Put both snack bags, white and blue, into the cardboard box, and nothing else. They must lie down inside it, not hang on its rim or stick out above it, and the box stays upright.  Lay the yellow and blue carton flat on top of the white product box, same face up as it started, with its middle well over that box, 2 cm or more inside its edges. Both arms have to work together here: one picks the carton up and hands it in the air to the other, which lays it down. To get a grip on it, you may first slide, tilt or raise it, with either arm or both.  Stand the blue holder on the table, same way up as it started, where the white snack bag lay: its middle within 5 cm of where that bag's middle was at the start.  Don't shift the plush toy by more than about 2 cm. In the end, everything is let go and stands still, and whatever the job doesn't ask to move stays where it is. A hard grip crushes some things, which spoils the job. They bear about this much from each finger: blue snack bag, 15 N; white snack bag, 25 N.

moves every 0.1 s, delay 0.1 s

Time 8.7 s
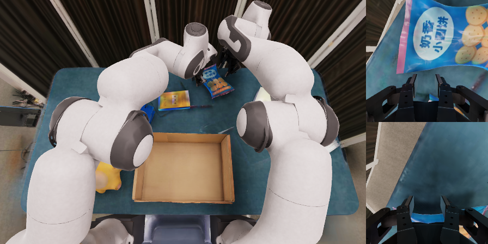C569 R549704395477596486551500414044e559605288 L514704380506600505558501418030e457596279

R490474466500502501500 L495473472500503499500
R489477462500503501500 L493476469500503498500
R490485464500503501500 L494483470500502498500
R491489470500502500500 L495488475501502498500
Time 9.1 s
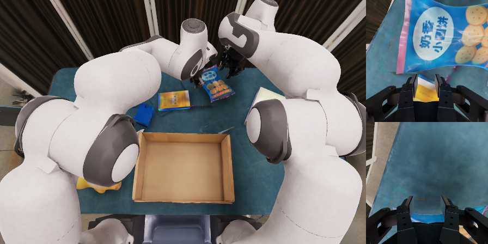C569 R546694382477596487548499412044e558589280 L511694368507600504555500416030e453583272

R494496484 L499494488
R496500493 L502498496
R497502500 L503499503
R498502500 L504499502
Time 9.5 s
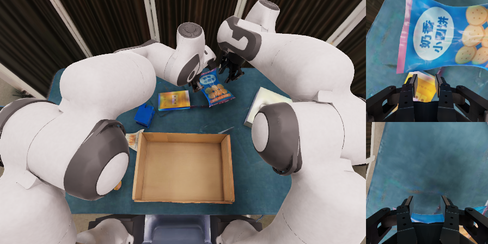C569 R545693378477596487547499412044e557583276 L510692364507600505554500416030e452579269

R498500499 L504498502
R497500499 L503498501
R497500499 L503498501
R497500499 L503498501
R497501499 L503498501
R497501498 L503499501
R497501498 L503499501
R497501498 L503499501
R497500499 L503498501
R495497489500501500500 L501495493
R493495480 L499493485500502499500
R490490466500503500500 L495488471501503498500
